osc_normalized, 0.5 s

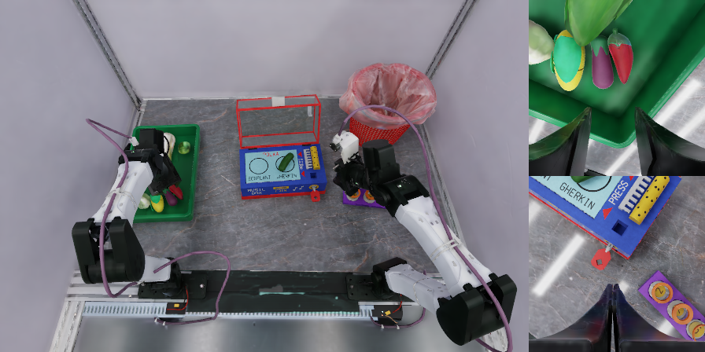R 262 -170 187, 59 49 -64, 63 -78 -1, 0. L 278 335 111, 34 19 -92, 53 -85 2, 41. Camera -159 7 949, 49 3 -87, 1 -100 -3

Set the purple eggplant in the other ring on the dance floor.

[0.000, 0.000, 0.000, 0.000, 0.000, 0.000, 1.00, -0.015, 0.053, -0.081, -0.004, 0.000, 0.041, -0.01]
